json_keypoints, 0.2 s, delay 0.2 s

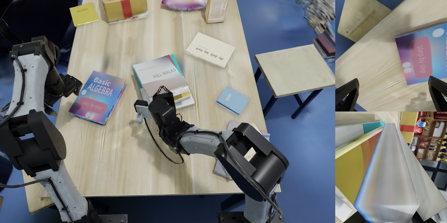R 425 22 124, 95 8 -30, 29 14 95, 29. L 381 356 139, -2 7 -100, 82 -57 -5, 98. Camera -35 9 842, 47 0 -88, -2 -100 -1
{"right": {"points": [311.4, 12.3, 160.4, 418.4, 18.7, 101.1, 432.4, 25.5, 147.0]}, "left": {"points": [382.5, 347.5, 258.9, 429.0, 322.4, 136.2, 332.4, 389.2, 142.2]}}

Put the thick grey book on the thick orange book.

{"right": {"points": [334.3, 11.9, 180.7, 448.4, 20.2, 143.0, 452.9, 21.7, 162.4]}, "left": {"points": [386.2, 340.9, 255.5, 434.4, 320.0, 132.4, 335.6, 384.4, 139.6]}}
